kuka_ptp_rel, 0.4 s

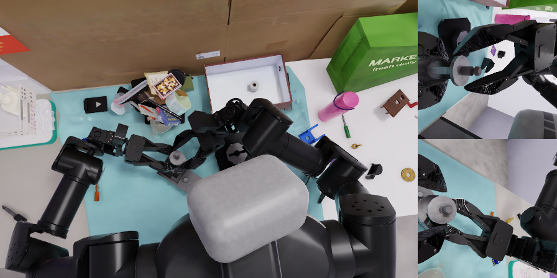R joints -24 -20 48 -125 1 58 70, 241 128 184, -31 75 -59, 95 24 -20, 55. L joints 2 54 -23 -101 31 -1 -83, 233 134 145, -34 -90 -27, -93 28 24, 26. Camera 139 44 1116, 16 -2 -99, -12 -99 0

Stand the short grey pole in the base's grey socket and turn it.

R: PTP_REL {A1 -0.09, A2 -0.04, A3 -0.12, A4 0.14, A5 0.02, A6 -0.19, A7 0.14}
R: GRIP(2.2)
L: PTP_REL {A1 0.01, A2 0.00, A3 0.03, A4 -0.01, A5 0.00, A6 0.07, A7 0.00}
L: GRIP(0.0)
